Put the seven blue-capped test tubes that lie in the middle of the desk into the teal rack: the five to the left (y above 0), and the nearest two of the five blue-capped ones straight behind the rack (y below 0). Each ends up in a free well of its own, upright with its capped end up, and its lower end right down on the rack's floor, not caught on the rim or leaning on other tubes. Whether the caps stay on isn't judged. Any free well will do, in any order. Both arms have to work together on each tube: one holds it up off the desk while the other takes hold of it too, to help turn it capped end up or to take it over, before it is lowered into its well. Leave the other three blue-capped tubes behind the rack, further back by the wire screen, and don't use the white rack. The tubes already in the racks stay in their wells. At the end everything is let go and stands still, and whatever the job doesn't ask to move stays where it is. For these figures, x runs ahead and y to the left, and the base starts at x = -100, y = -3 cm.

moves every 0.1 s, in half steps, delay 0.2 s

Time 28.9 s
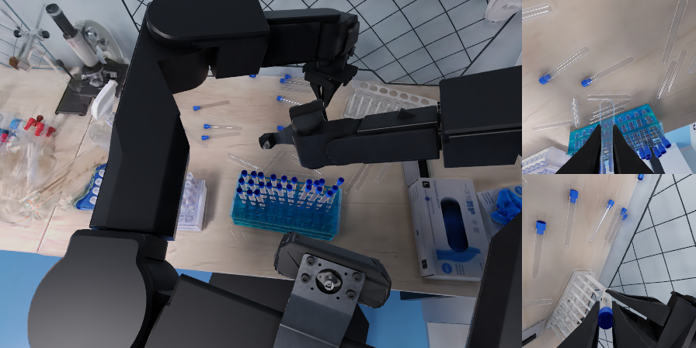C565 R523637350511561579472426561011e582563300 L532644360498596473582486445010e468571340

R503502501500500500490
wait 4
L497502499500500500523
L497502499500500500523
L498502501500500500519
R497500497
R495500498
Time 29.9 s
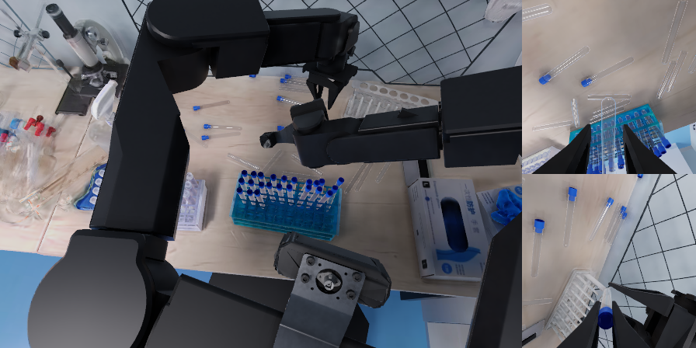C565 R524637350512560579472426561011e582563300 L532644360498596473582486445031e468571340

R495502498
R495500498
R490494491491500505490 L501494508
R486486484483502512490 L504486516
R475460473481504519490 L482484534503504497500
R473440467481506524490e527472480 L463482545507508495500
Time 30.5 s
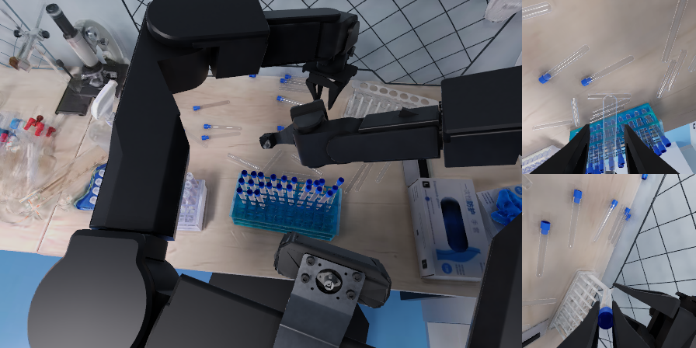C565 R522638348510566574475429566011e583563299 L532643360498596471582486445031e467570340

R476440475489502517490 L455488542506504498500
R471446468487500517490 L438500541508504497500
R467454455480502520490 L431510533511512496500
R471452466487500517490 L436512523508508497500
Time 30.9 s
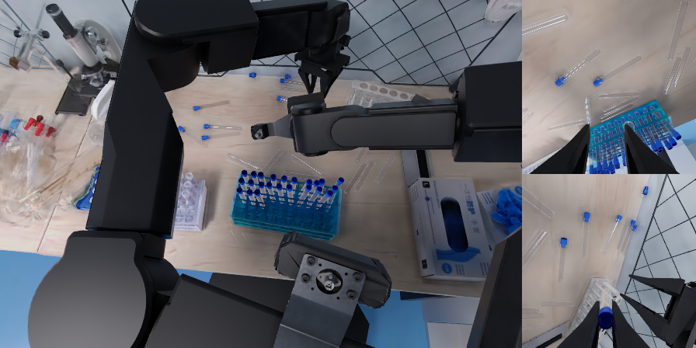C565 R518631342504577563488437577011e586560297 L527640367500597475578484439031e461570341

R469466462486500516490 L434514517506512500535e452486496
R459482447481502518490e497490497 L436516517508518499535e456484495
R462486452485500516490e493490498 L439512514506512500522
R458492449485498516490 L432514518506510498500
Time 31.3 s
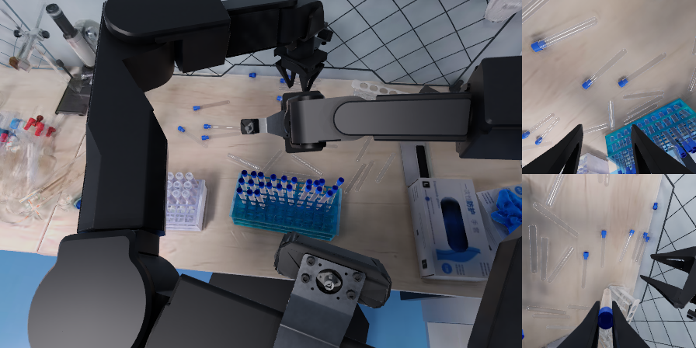C565 R512626334495585553499447585011e587558296 L515642371501598480570485431062e452569340

R449490442481500519490 L428518519508516499500
R453494447485496516490 L439516514506510500500
R451502441481496518490 L435518515506510498500
R449504435475500520490 L431520516508518497500e454498491
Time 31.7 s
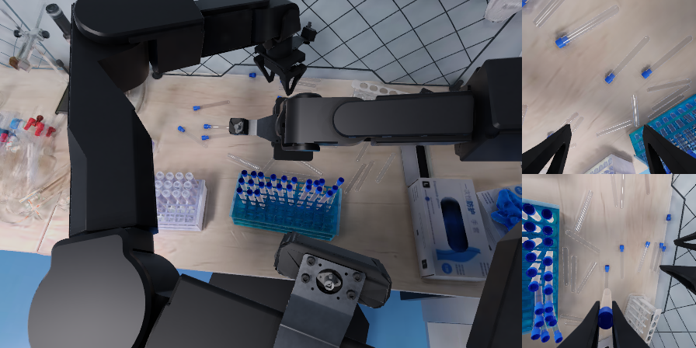C565 R505624326486589544506456590011e587559296 L504644375504599484565486425065e442568339

R454500442483498517490e486514509 L436520512504510499500e462496490
R453500440481496518490e485516512 L430518517507508502500
R453500434477498519490 L432512523509516497500
R455498446483498517490 L438512518506510498500
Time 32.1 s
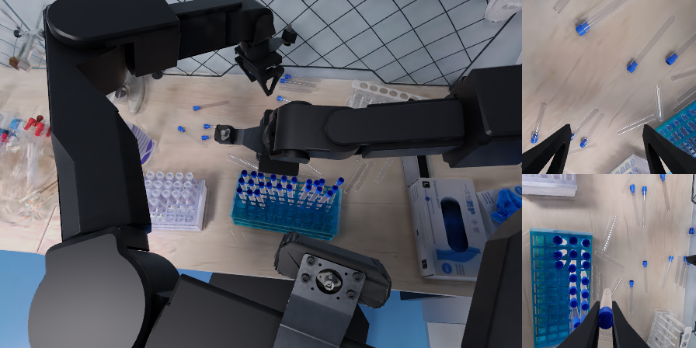C565 R497625317476592532513471595011e586564298 L493646378506599489555488418065e434569338

R455502440481496518490 L429516521506506500500
R451498435476500521490 L428520524508514499500
R458500441481498518490 L433520520504508499500
R455504440486494514490 L425524523504504501500e457524488
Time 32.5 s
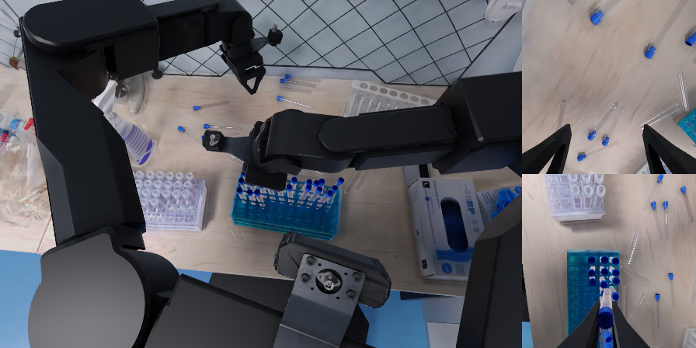C565 R489625308464591520520487597011e584569300 L484647381509599493543490410065e427570336

R452506437488496513490 L423528521506512500500e457528488
R457506441491494510490 L437526514502506495500
R474522463493492505490 L438522522505504496500
R488532491e490534508 L448522521507508495500
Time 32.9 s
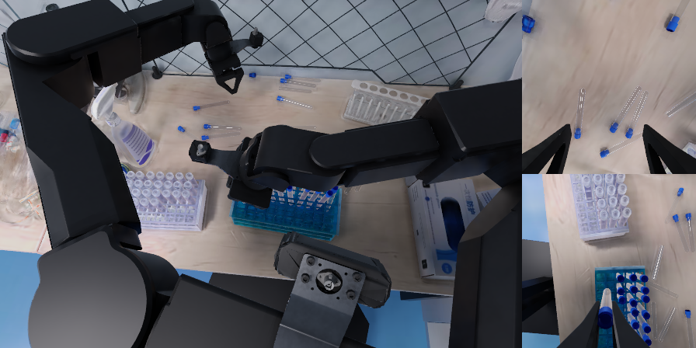C565 R482626299457589513521496598011e580576303 L471650385510599496537493407065e420572333

R494540502 L445526518504504499500
R495536504 L452522513503502501500
R496526508 L468526511504504499500
R496522508 L480530505504508499500
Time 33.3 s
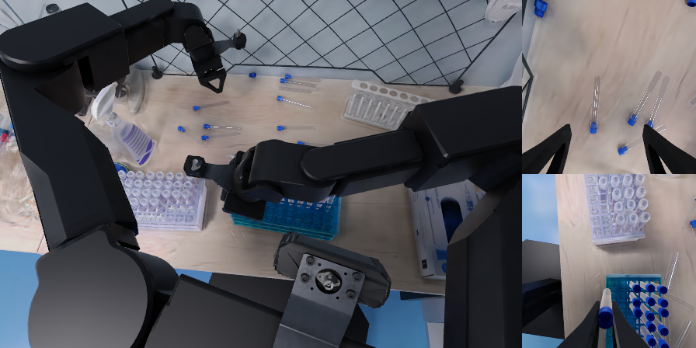C565 R480631298455589511518498598011e578580304 L463652388513599500530496405065e417574332

R498522505 L479532501502506499500
R498520505 L482526502502504499500
R498520507 L480524505502502499500
R499516504 L484522502
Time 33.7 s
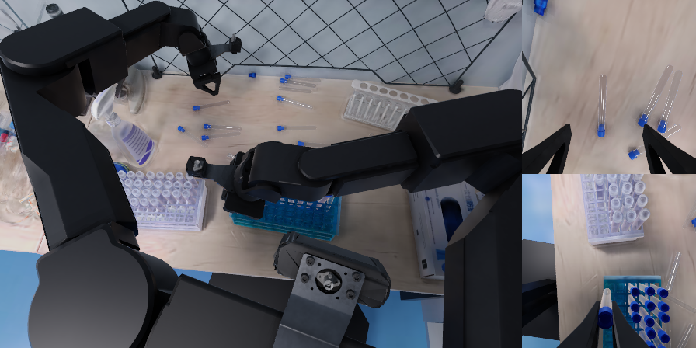C565 R480634299455589511518497598011e578582305 L462656389516599502524498403065e416576332

R499514504 L485522501501502502500
R499514504 L489524500503506501500
R499514504 L491522499502504499500
R499512503 L491516499
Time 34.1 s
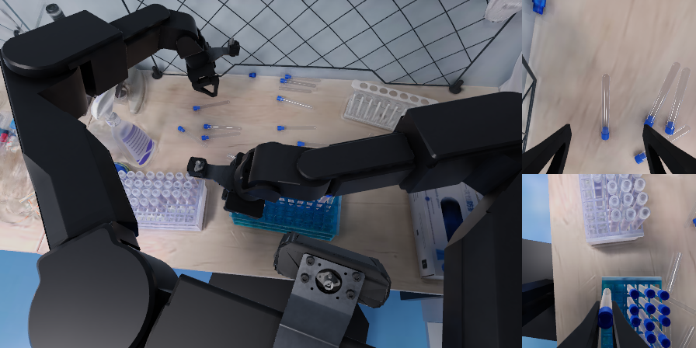C565 R479636300455589511518497598011e578583305 L461658390517599504520500402065e416577332

R500508500e498514501 L489512500
R500506500 L490510501
R497504499 L491510499
L491510499
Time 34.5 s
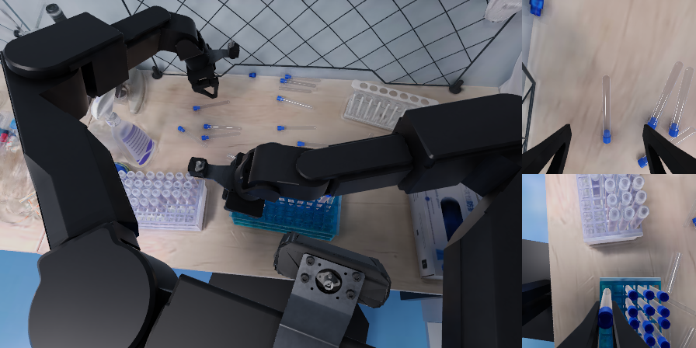C565 R479637300456589510518498598011e578584305 L462659389518598504519500402065e416578332

L493508498
L494506500
L496502499
hold
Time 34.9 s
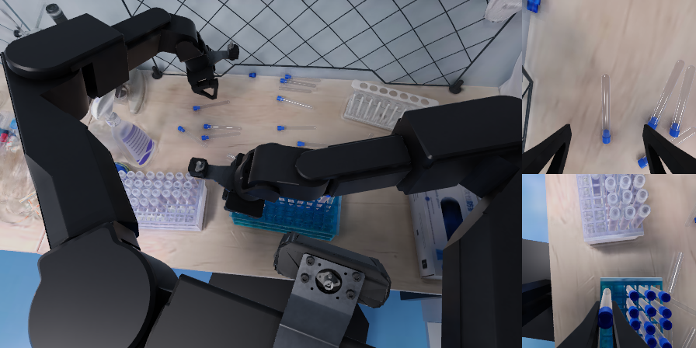C565 R479638301456589510518498598011e578585305 L461660389517599503520500402065e416578332

hold
hold
hold
hold
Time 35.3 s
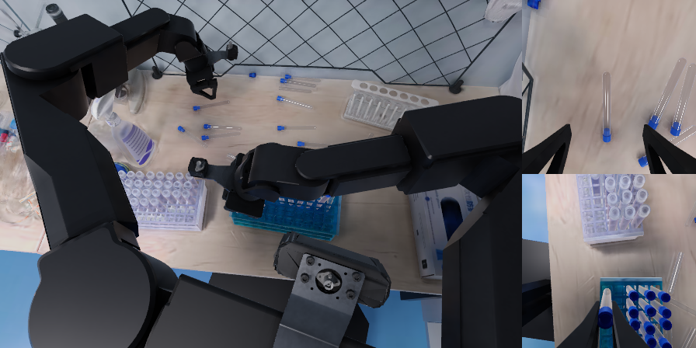C565 R479638301456589510518498598011e578585305 L460660389517599503520500402065e416578332

R502506499 L502508499500502500470
R502510499 L504514501500502500470
R503522501 L505532502500500500482
R503534503 L508542506
R504546501 L514550503
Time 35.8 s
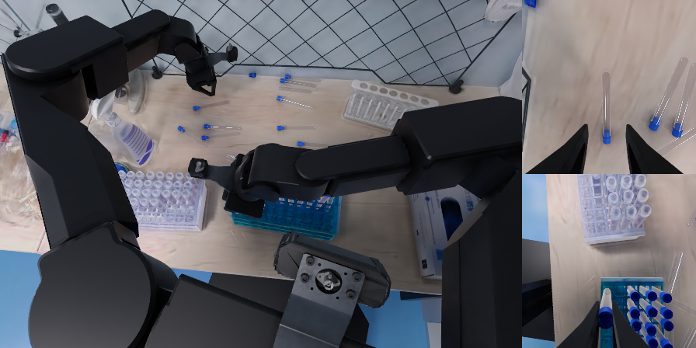C565 R479638301455589510518497598011e578586305 L460662389517598504520500402033e416580333

R505548502 L518548504
R505534502 L514530503
R505530502 L510522503
R503528503 L510518505
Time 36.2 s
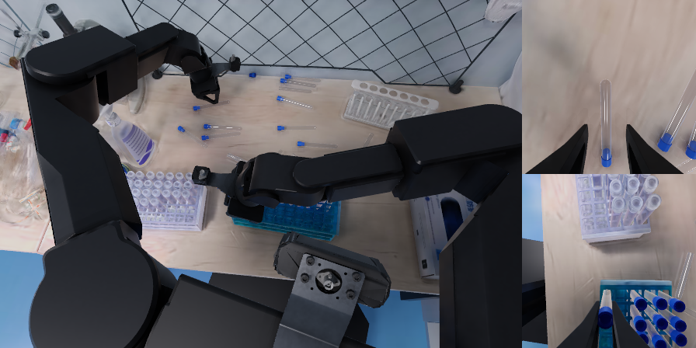C565 R479646300456589510518498598011e577590305 L461671389517599503519499402034e419584334

R504532501e503532497 L512524504
R505526502e503530497 L513520502
R505520502 L512514504
R508516506 L510512505
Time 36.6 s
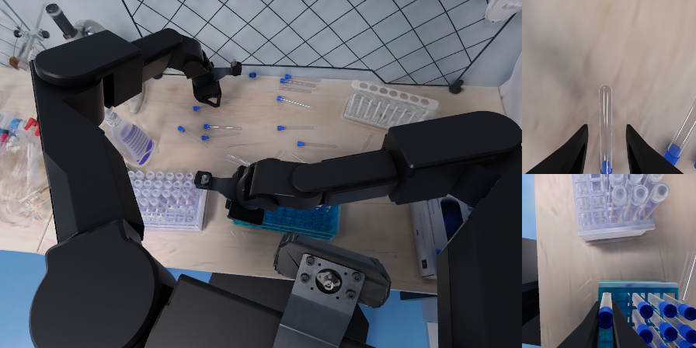C565 R479651300455589509517498598011e577594305 L462675389517598503520500402034e420586335

R508520504 L510514503
R507520502 L511514500
R506518504 L510512503
R506514504 L510510503
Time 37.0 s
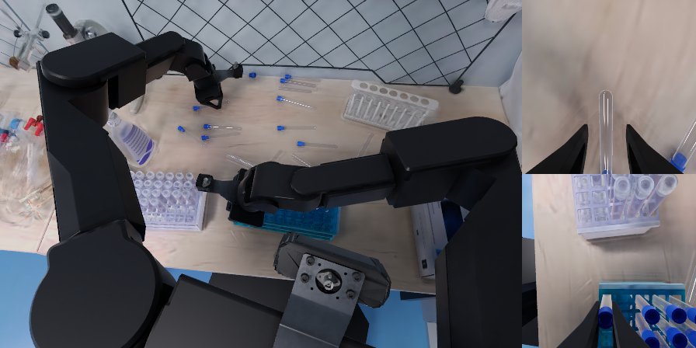C565 R479653300455589510518498598011e577596305 L462677390517598503520500402034e422587336

R508512504 L510508503
R508508504e505512496 L509504501
R508506504e506512498 L509502501
R506502504 L509502501
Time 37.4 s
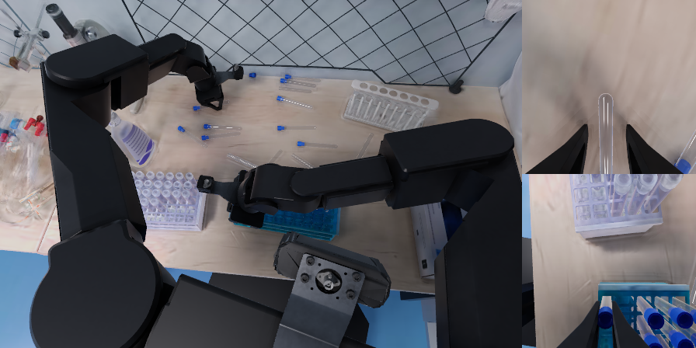C565 R479655301455589510517498598011e577597305 L462678390517598503520500402034e422588336

R506502504 L509502501
R506502504 L509502501
R503502503
R503502503
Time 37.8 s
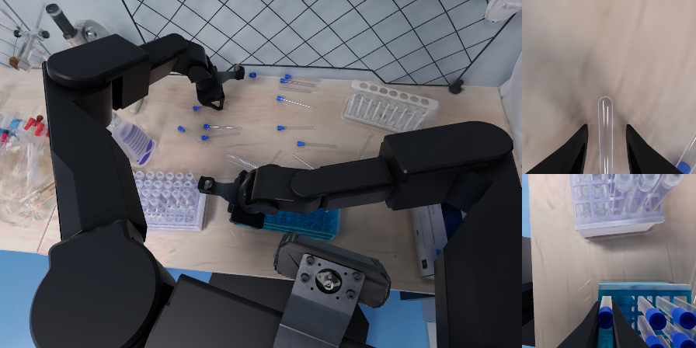C565 R479655301456589510518498598011e577598304 L463678390517598503519500402034e423588336

hold
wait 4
R500500500499500498520 L500500500498500501465
R500500500499500498520 L500500500500500500465
R498500501500500500518 L500500500500498500479
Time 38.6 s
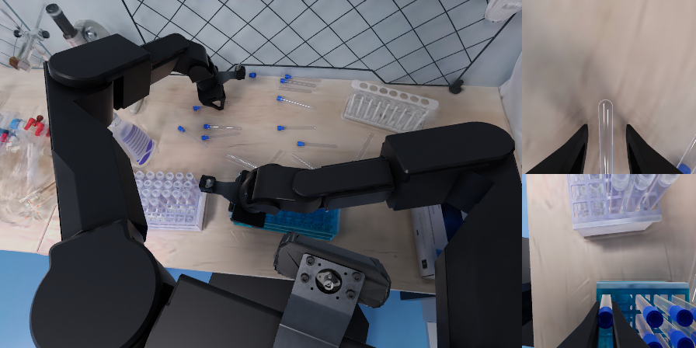C565 R480655301456589510518498598012e577598304 L463678390517598504520500402021e423588336

L501500496497500499491
L499500498499500498491
L499500498500500500491
hold
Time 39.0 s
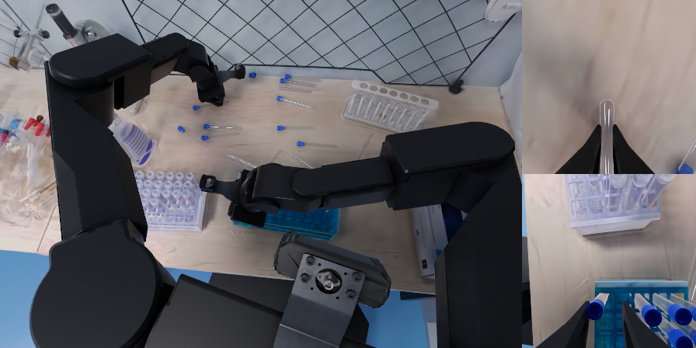C565 R480655301456589510518498598029e577598304 L463678391517599504520500402010e423588336

R497490499 L500488500
R499482498 L500478500
R501460502 L503446501498494501491
R501440504 L503414503498490501491
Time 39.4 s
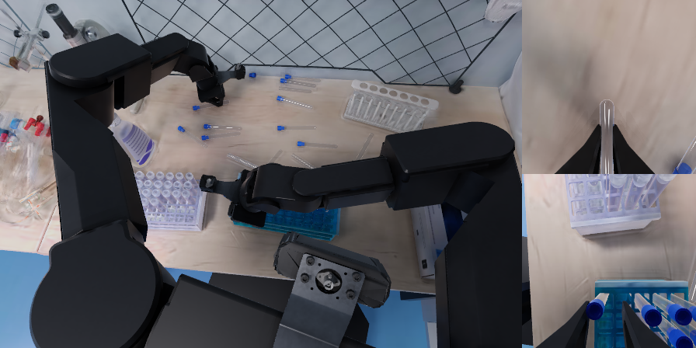C565 R480655301457590510519498598029e578597304 L463678390516599503520500402010e423587336

R512430517513496495500 L518402504499488503491
R521436522519494489500 L535412492494484502491
R530452532526492482500e504440501 L560442477493488505491
R534464537529492479500e504442499 L570460471495490504491
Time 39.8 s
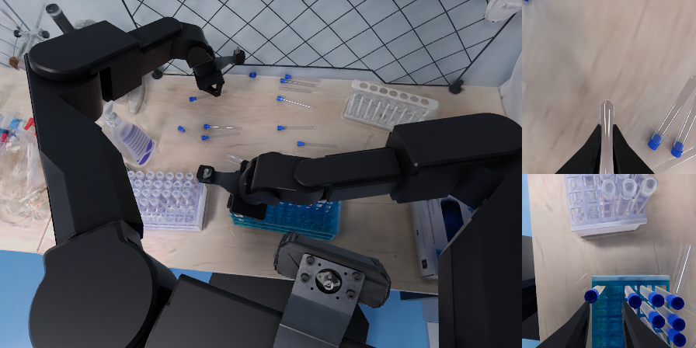C565 R482646304461591514518493598029e578591304 L465663389513599499532495405010e421581335

R524478525521496486500 L559476475496496501491e508498504
R530480530522496484500 L564478471494498502491e515500505
R539488531524494479500 L572476474494488502491
R533488526521496482500 L563486473496496501491
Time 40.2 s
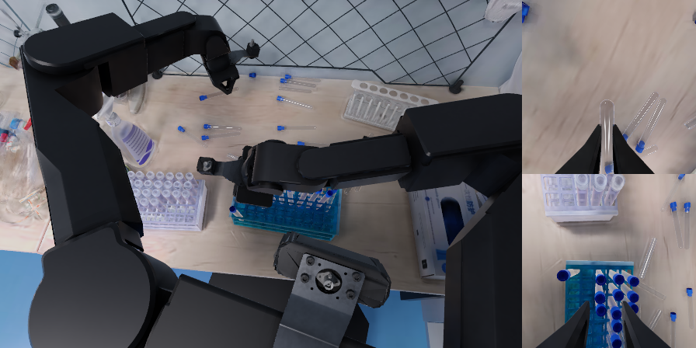C565 R487641310470592526513477596029e578582304 L474658386509600497542494409010e423578335

R534486528521496482500 L573480472496498499491
R539488531524494477500 L572472474494490502491
R533488526519496481500e489438493 L562472482498496501491
R532486529521496482500e488436490 L570468477497496499491
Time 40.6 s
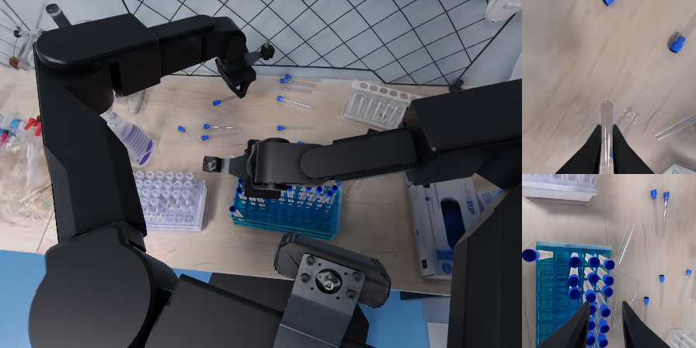C565 R493639316481590539506462592029e578574304 L483658380505600492551490415010e427578337

R538484535525496476500 L570468475494488502491
R529486528521496482500 L561470480e541470507
R526488525521494482500 L570468477498496501491e550466508
R532488531524494477500 L560470478496488508491
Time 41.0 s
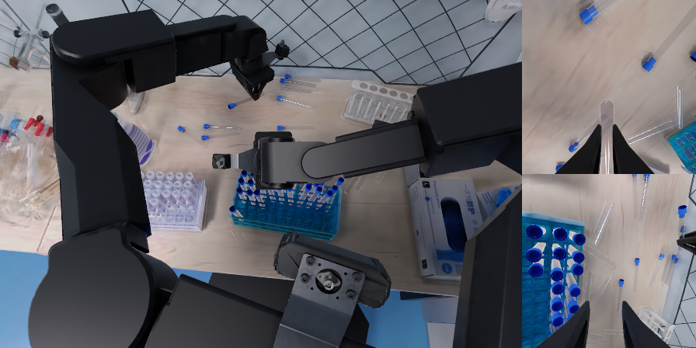C565 R500636323491586551500449586029e576564302 L496654376505599488556487418010e434577339

R528488524519496481500 L550480480497494503491
R525484527521494482500e475452490 L556482473497496503491
R530486532524492477500e473452490 L561474474495488504491
R527484527520494480500 L556474480499494503491e551470501
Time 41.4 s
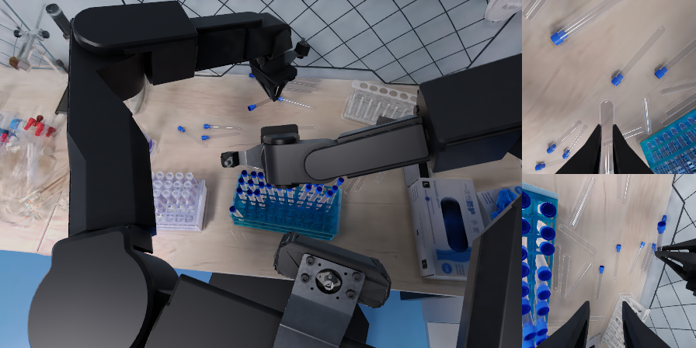C565 R505635328499579561492439579029e574559301 L504652372502599484564487425010e443573340

R524490525519496482500 L566472476498496501491e558468501
R532492535525494476500 L558470479496488508491
R527492528519496481500 L547480483498492505491
R522494526512498487500 L550480486499494503491
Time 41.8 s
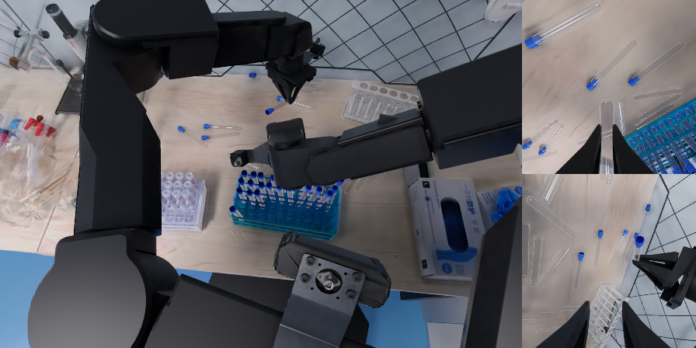C565 R511633334506568573479429568029e572554300 L515649366501598480571485431010e451570341

R520496525511498490500 L542476491497488503491
R522496526511500490500e511510500 L547474494499490503491
R516492522510500492500e517514500 L545474495500494500491
R514500516 L535476498499492498491
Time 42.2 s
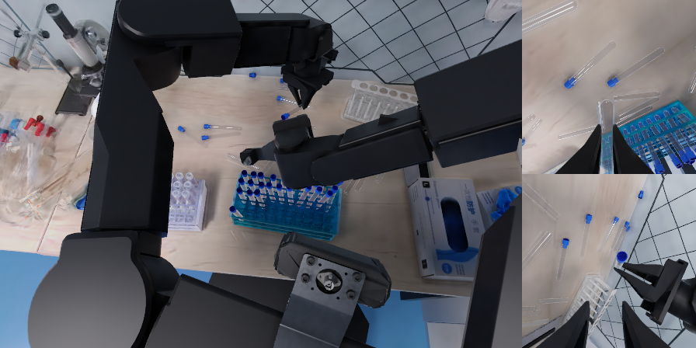C565 R515633339511561578472426562029e571553300 L523648362498597476575486436010e459570341

R511504513 L528478501500490500491
R509502514 L525478499500492500491
R509502512 L526478497499496498491e515502499
R510504509e522520501 L523478500499494498491e510502498
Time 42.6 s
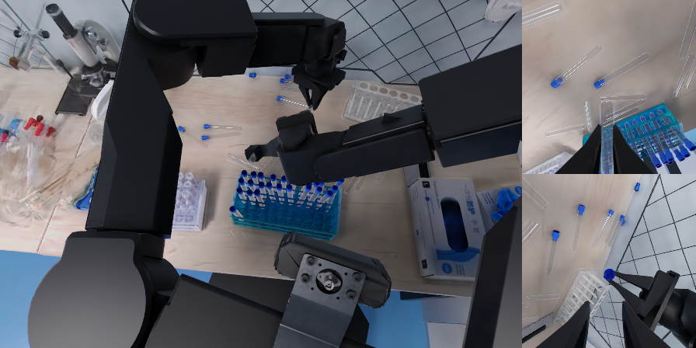C565 R517633341512560579472426561029e573555300 L527647361498597474579486440010e464569340

R507502508e522522501 L518486504
R507506508 L516496498499496503491
R503498509 L519496495497494503491
R503498508 L518496498498494501491
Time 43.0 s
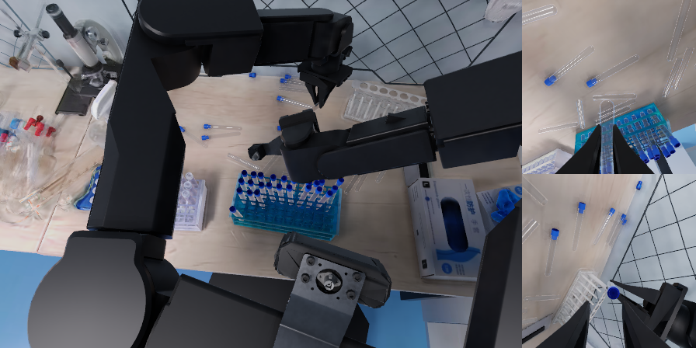C565 R518634342512561579472426561029e575557300 L530644360498596473581486443010e466569340

R504498505 L510496498
R503498503 L504496501
R503498503 L504496501
L504496501
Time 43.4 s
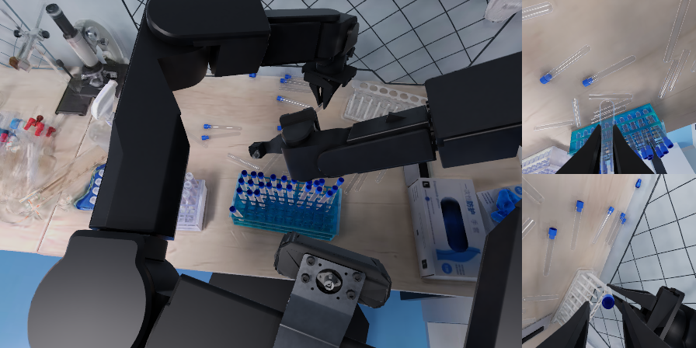C565 R518634343512560579472426561029e575557300 L532644360497596473582486445010e468569340

L503498501
hold
hold
hold
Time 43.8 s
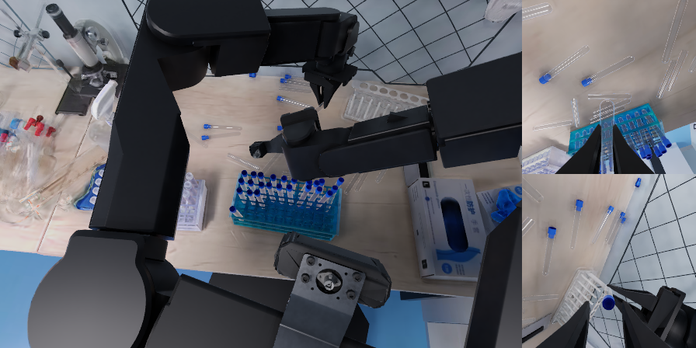C565 R519634343512560579472426561029e576557300 L532644360498596472582486445010e468569340

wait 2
R504504505
R509506512
R518510521
R525514527
R524516525e525526499
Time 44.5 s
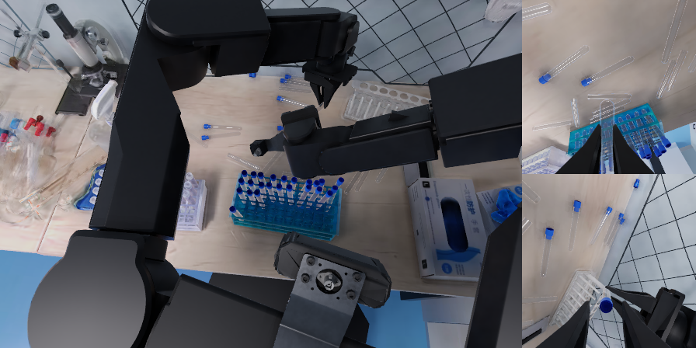C565 R519634345510560579472425560029e577559300 L532644360498596472582486445010e468569340

R525518521e526530501
R515516512496504501500
R506500511
R499498504500500500471
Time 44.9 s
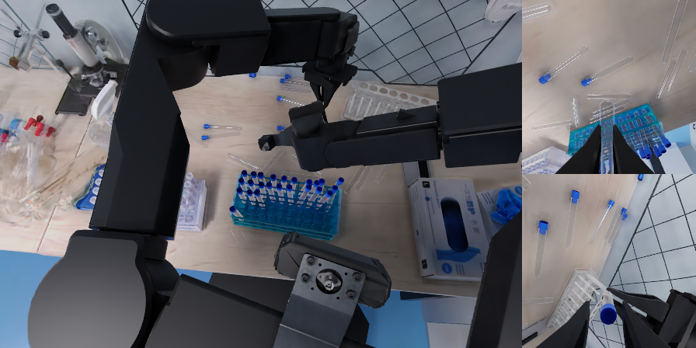C565 R524637349512561579472426561029e581562300 L532644360498596472582486445010e468569340

R499498503500500500471e504506501
R500498500500500500484e504506501
R498498501501500502490
R497500499500500500490
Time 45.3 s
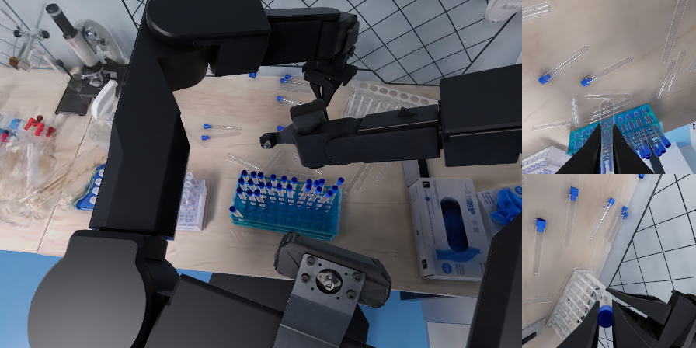C565 R524637350512561578472426561011e581562300 L532644360498596472582486445010e468569340

R497500499500500500490
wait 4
L500500500500500500523
L500500500500500500523
L500500500500500500519
hold
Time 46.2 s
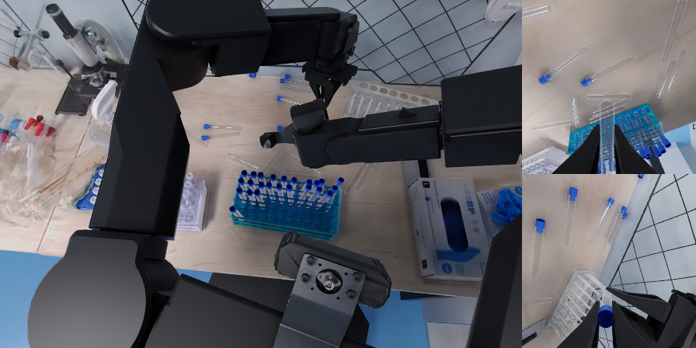C565 R523637350512561579472426561011e582563300 L532643360498596472582486445029e468569340

hold
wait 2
R495494493493502505490 L503494508
R491486486485502512490 L505486515
R479462476480504520490 L483484523505504496500
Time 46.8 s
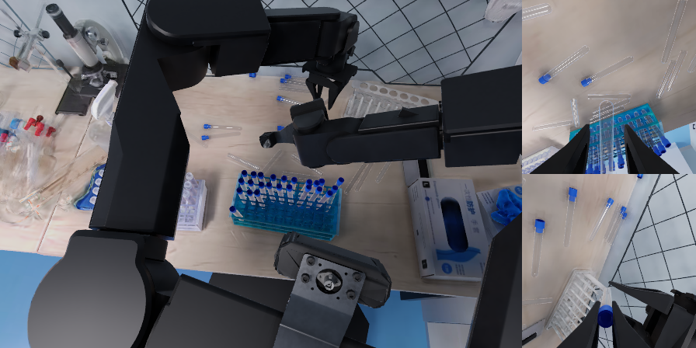C565 R523637349512563577474427563011e582562299 L532643360498596472583486445031e468569340

R478442468478506523490 L459482528509510495500
R482444481491502516490 L454484525508506497500
R477452472489500517490 L443490519511510496500
R472458457478502521490 L437502504512520493500
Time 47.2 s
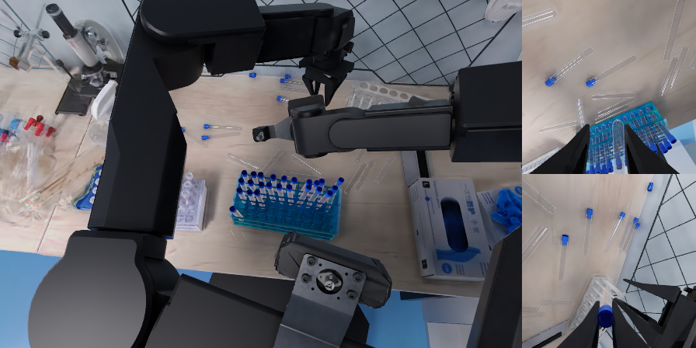C565 R519631344505574567485434574011e585560297 L528642363500596473580484443031e463569340

R478458468486500516490 L443504495507514495500
R480466467489502517490 L435506502509512497535
R474484446480504520490 L434508500512520493535
R479488452486500516490 L443506495508514497521
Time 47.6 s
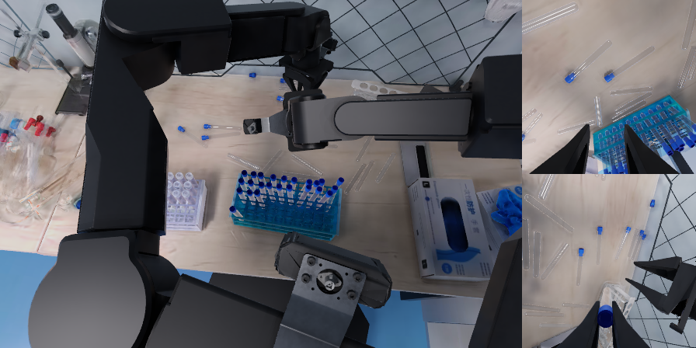C565 R514626337497583556495444583011e587557295 L519643364503598479573483434044e451568340

R477498449485500516490 L435506502509512497500
R472506436475504520490e510512498 L438506499514520493500
R477506447480500516490e506506498 L443504495509514497500
R477500449485498516490 L436506500508512497500e447484483
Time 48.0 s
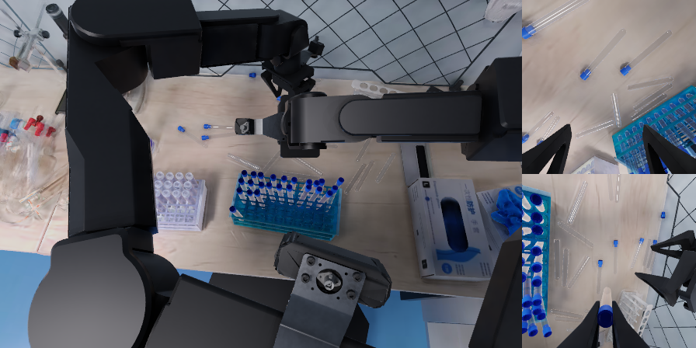C565 R508624326487589544505456590011e589558295 L509645363507599484563483424065e440569339

R472498440478504521490 L438508499512520493500e442488481
R479502448483500517490 L439504501510512498500
R478504446483500517490 L434508500508510497500
R473502437476504521490 L437510497511520494500
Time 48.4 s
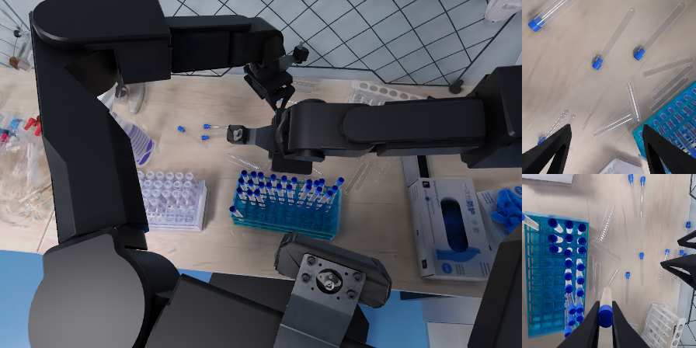C565 R503624317478592533510468594011e590562295 L498647364510599488556485418065e429568336

R477502447483498517490 L445508494507512495500
R478504444483498517490 L434510498508508497500
R473500437478504521490 L437512495511518494500
R478502444483500517490 L444510492505512496500e444518473
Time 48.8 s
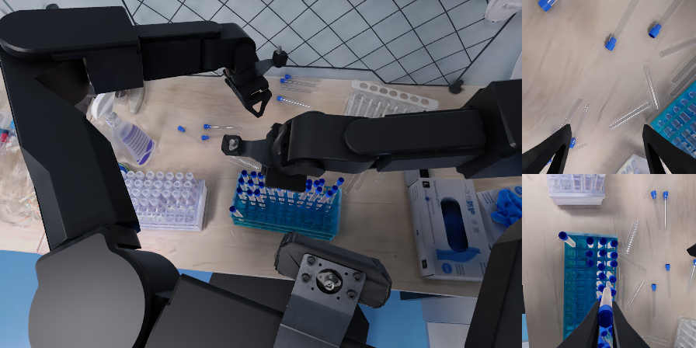C565 R498624308467592522516482597011e592567296 L489648364513599494545488412065e418569332

R475510443487496511490 L435512498508510497500e440522470
R470514441487500511490 L441516496510520492500
R471514444488494509490 L449510493506512494500
R485526469495492504490e489538510 L451514499505506496500
